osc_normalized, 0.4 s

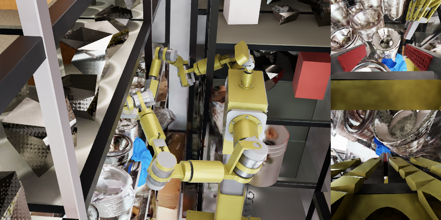R 487 -40 146, 14 62 -78, 47 -73 -50, 0. L 549 70 215, 23 -66 -71, -97 -23 -10, 81. Camera 164 1489 1263, 11 -82 -56, -99 -14 0

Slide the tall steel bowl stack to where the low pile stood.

[0.061, 0.017, -0.134, -0.028, -0.029, -0.025, 1.00, 0.000, 0.000, 0.000, 0.000, 0.000, 0.000, -1.00]
